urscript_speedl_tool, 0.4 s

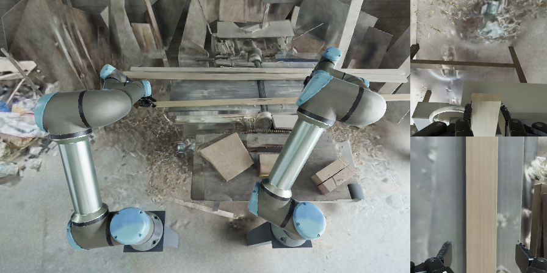R 582 1009 814, 0 100 -1, 3 -1 -100, 75. L -305 1026 786, 57 82 2, -3 0 100, 33. Camera 1047, 0 88 48, 100 0 0

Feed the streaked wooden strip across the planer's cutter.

speedl(in_tool([-0.156, -0.001, -0.001, 0.00, 0.00, 0.00]), a=5) # right
rq_move(37) # right
speedl(in_tool([-0.163, -0.001, 0.116, 0.00, 0.00, 0.00]), a=5) # left
rq_move(195) # left
